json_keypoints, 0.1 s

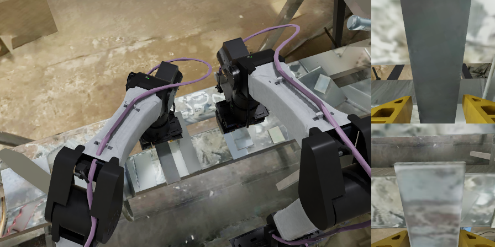R 273 -241 73, -2 0 -100, -4 -100 0, 41. L 321 -58 12, -7 1 -100, -4 -100 -1, 46. Camera 39 -17 804, 36 -14 -92, -36 -93 0
{"right": {"points": [275.9, -240.9, 192.6, 274.5, -210.4, 72.6, 271.8, -271.4, 72.7]}, "left": {"points": [329.6, -60.1, 132.1, 320.1, -91.2, 12.0, 322.4, -25.5, 12.8]}}

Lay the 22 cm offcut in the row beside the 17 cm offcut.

{"right": {"points": [276.0, -236.1, 197.4, 273.7, -226.1, 77.4, 272.8, -246.0, 77.4]}, "left": {"points": [329.5, -58.7, 160.9, 320.9, -89.9, 40.6, 322.9, -23.5, 41.6]}}
